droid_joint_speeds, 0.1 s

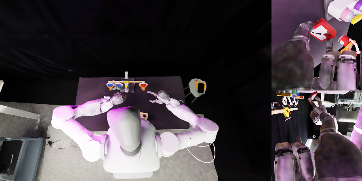R joints 82 -77 -23 107 -82 -51 37, 384 -169 242, 27 81 -52, -67 -22 -71, 77, tips -52 -56 196, -50 -150 200, -24 -81 96, -2 -80 90, 17 -88 80. L joints 114 -52 -53 116 -148 -19 -19, 413 91 145, 56 -15 -82, 37 -84 40, 45, tips -46 71 188, -47 134 195, -24 86 93, -4 87 86, 15 92 76. Camera 41 -14 1267, 36 -2 -93, -3 -100 2

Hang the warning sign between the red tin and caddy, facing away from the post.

[0.00, 0.00, 0.00, 0.00, 0.00, 0.00, 0.00, 0.16, 0.000, 0.000, 0.000, 0.000, 0.000, 0.000, 0.000, 0.000, 0.000, 0.000, 0.000, 0.000, 0.000, 0.000, 0.000, -0.09, 0.81, 0.40, -0.18, 0.06, 0.54, -0.32, 1.00, 0.000, 0.000, 0.000, 0.000, 0.000, 0.000, 0.000, 0.000, 0.000, 0.000, 0.000, 0.000, 0.000, 0.000, 0.000]
